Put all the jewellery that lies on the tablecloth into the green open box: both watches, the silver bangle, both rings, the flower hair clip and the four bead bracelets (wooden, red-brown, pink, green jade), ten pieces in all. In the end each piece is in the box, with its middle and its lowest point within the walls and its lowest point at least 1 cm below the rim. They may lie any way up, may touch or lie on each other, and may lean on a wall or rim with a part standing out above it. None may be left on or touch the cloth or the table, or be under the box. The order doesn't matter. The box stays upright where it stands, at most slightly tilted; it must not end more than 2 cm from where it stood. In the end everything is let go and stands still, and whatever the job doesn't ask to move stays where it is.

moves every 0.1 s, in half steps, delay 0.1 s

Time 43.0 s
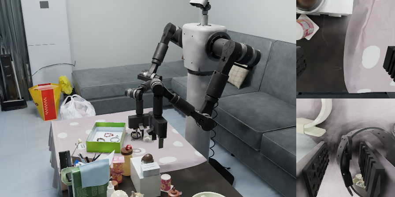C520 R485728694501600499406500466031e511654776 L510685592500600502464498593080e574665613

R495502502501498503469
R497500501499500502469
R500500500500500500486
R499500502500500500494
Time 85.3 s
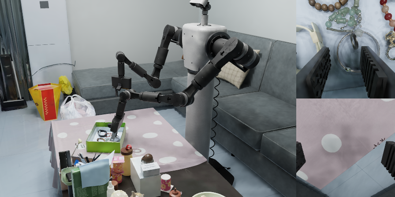C520 R450686770499600500409500540080e511667798 L443721679475597506519499598030e542644643

hold
L504476495
L509452493502498501500
L527434480501500496532
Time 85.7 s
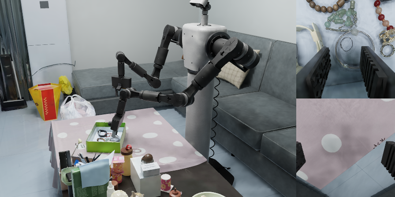C520 R450686770499600500409500540080e511667798 L444717680475597507519498598030e542645641

L549428458498502489532e501500432
L548432456496500488516e495490432
L543438452493502489500
L520464473
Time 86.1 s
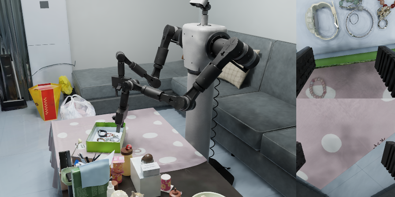C520 R450686770499600500409500540080e511667798 L453706674483598506519497598062e543645632

L500490494
hold
hold
L546548457499500491500e535534481
L639630383493502474500e600592447
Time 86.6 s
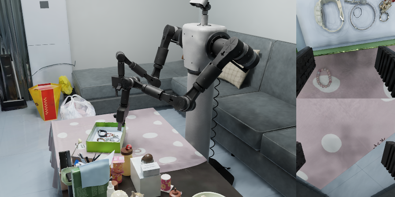C520 R450686770499600500409500540080e511667798 L457702669486599504520498598062e545647628

L669646370492500469500e619596442
L596580435497498484500e569550470
L527524484
hold
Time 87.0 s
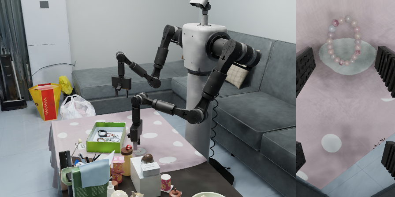C520 R450686770499600500409500540080e511667798 L481723650501600500520500598062e561660620

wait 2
L498512499498498499500
L496524499498494499500
L498520499
L500520500
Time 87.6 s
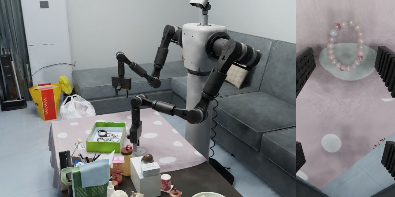C520 R450686770499600500409500540080e511667798 L480725650501600500518500598062e561660621

L502526501
L502518501
L502508501e497496490
L500506500e496494488
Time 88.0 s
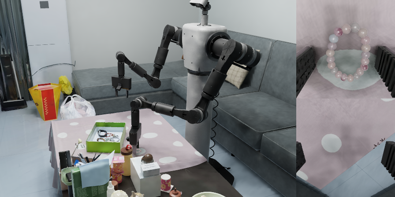C520 R450686770499600500409500540080e511667798 L479729650500600500518500598062e561660621

L498502499500500500467
L501502498500498500467
L500500500500498500483
L500500500500500500486
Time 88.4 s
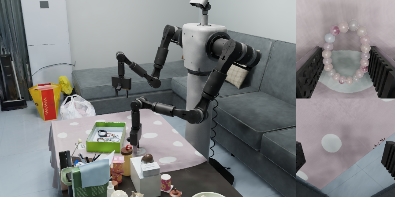C520 R450686770499600500409500540080e511667798 L480730651501600500517499599044e561659620

L500500500500500500486
L500500500500500500486
L500474500
L499448502
L473432522501498504490
L453424540502496507490
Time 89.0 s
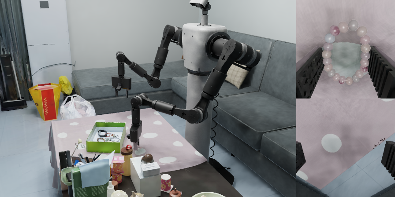C520 R450686770500600500409500540080e511667798 L480723651501600500517500599044e559658621

L439426556504498508490
L432434564504498508490
L431436566502496507490e437444532
L431436566504496508490e438438530
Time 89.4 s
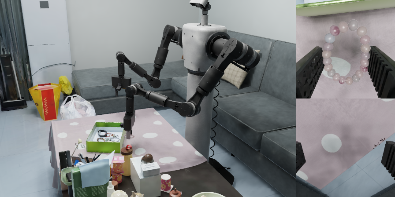C520 R450686770500600500409500540080e511667798 L468709662496600502513499599044e549651627

L429434561501498509490
L432436564501498509490
L437440560504496508490
L443446556504496508490e455432530
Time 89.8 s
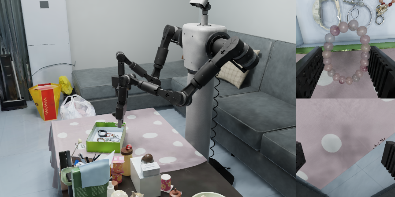C520 R450686770500600500409500540080e511667798 L453697675491600503511498599044e538639635

L467468531e471454511
L489486502
hold
hold
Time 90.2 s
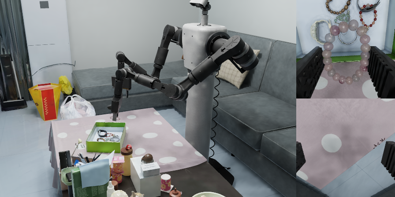C520 R450686770500600500409500540080e511667798 L447690681487599504510497599044e532631638

hold
L499514504e501500504
L490552509501498503490e503508510
L485594512502496505490e510516514
L491622512502494505490e513522517
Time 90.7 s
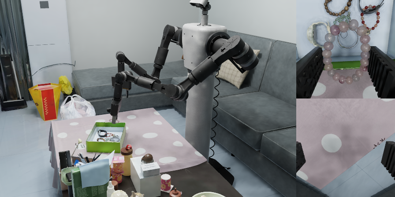C520 R450686770500600500409500540080e511667798 L445695681486599505509497600044e533631639

L497626508502494505490e515522518
L504608501501496504490e513520516
L506568500e509512510
L506528500e502506505
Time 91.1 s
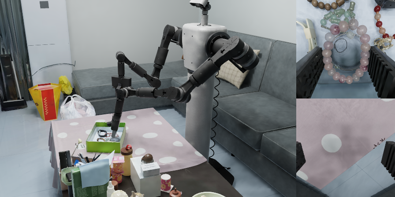C520 R450686770500600500409500540080e511667798 L444721682481598506505495600044e536636642

L502506501
hold
hold
hold
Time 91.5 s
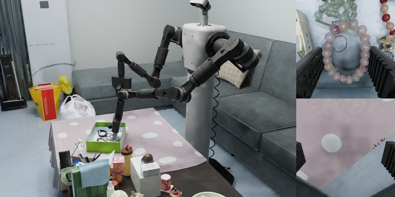C520 R450686770500600500409500540080e511667798 L444724682481598505505495600044e536636643

hold
L500498500502500501514
L500500500502500501513
hold
hold
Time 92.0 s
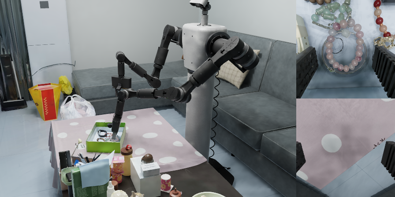C520 R450686770500600500409500540080e511667798 L444723683480598506505495600057e536636643

hold
hold
L500476500
L500452500
L513434483500502500524
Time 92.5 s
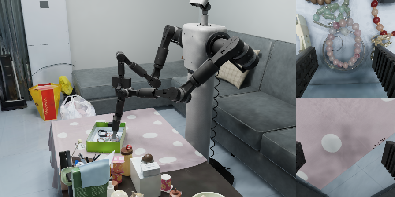C520 R450686770500600500409500540080e511667798 L444721684481598506505495600057e536636643

L528424464499502497524
L541434445499500497508
L548444439499498497500e530532441
L551446436499498496500e530530447
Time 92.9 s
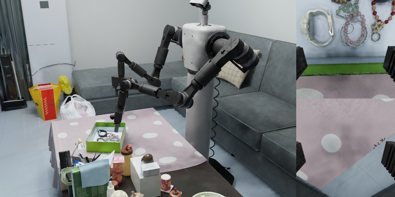C520 R450686770500600500409500540080e511667798 L451704676483598505506496600080e539640630

L554446439500500494500
L552446438498500495500
L551444438
L547450443499500497500
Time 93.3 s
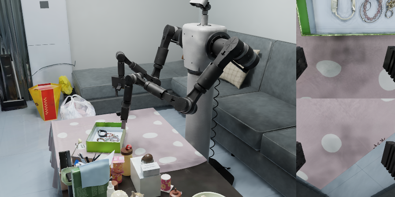C520 R450686770500600500409500540080e511667798 L462694665487599504506497600080e544644620

L541456447498500495500
L521474472e509504488
L503494492e505508504
hold
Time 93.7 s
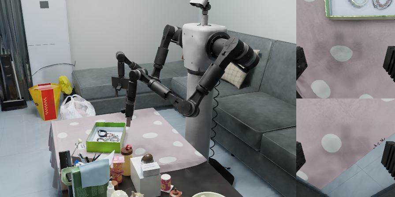C520 R450686770500600500409500540080e511667798 L470685654489599502505498600080e547645612

hold
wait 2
L515502482501500498500e512508490
L551508436502498494500e542526460
L596514384502496490500e579544431
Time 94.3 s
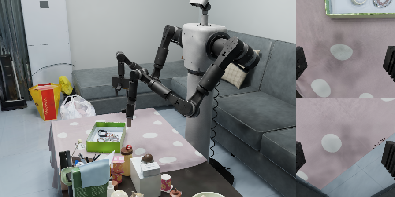C520 R450686770500600500409500540080e511667798 L473685652490599503506497600080e550647611

L630512349498498487500e606548413
L643504344496498488500e616540410
L628498366495498492500e605528423
L585496412495498496500e571514451
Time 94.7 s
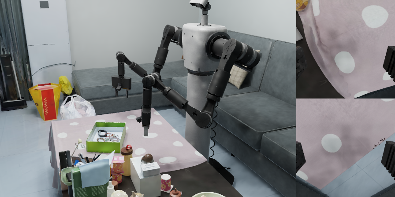C520 R450686770500600500409500540080e511667798 L499686623499600502505498600080e568655596

L535498464e529504479
L507502492
hold
hold
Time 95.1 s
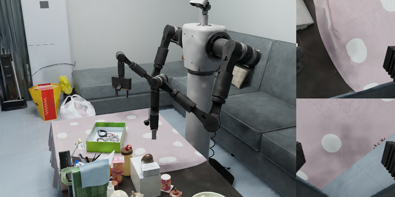C520 R450686770500600500409500540080e511667798 L506686615500600500504500600080e576656590

hold
hold
hold
hold
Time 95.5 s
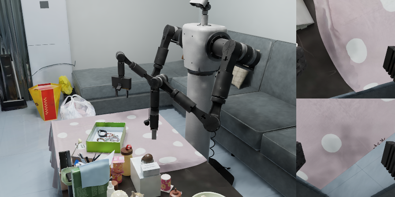C520 R450686770500600500409500540080e511667798 L506686615500600500504500600080e576656590

hold
hold
hold
hold
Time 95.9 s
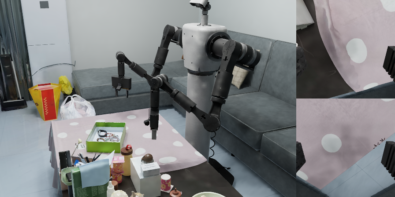C520 R450686770500600500409500540080e511667798 L506686615500600500504500600080e576656590

hold
hold
hold
hold
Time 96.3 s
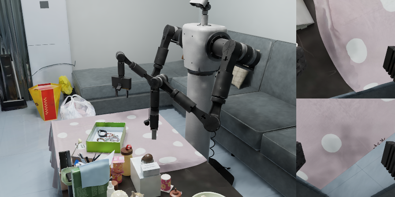C520 R450686770500600500409500540080e511667798 L506686615500600500504500600080e576656590

done
